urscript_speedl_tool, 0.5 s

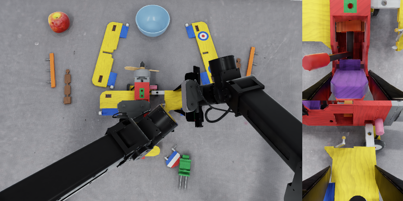R 83 697 241, -65 75 13, -1 -18 98, 59. L -26 691 163, 0 90 43, 100 0 1, 44. Camera 766, 0 95 32, 100 0 0

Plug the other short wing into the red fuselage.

speedl(in_tool([0.007, -0.001, 0.006, 0.00, 0.00, 0.00]), a=5) # right
rq_move(122) # right
speedl(in_tool([0.000, 0.000, 0.000, 0.00, 0.00, 0.00]), a=5) # left
rq_move(167) # left
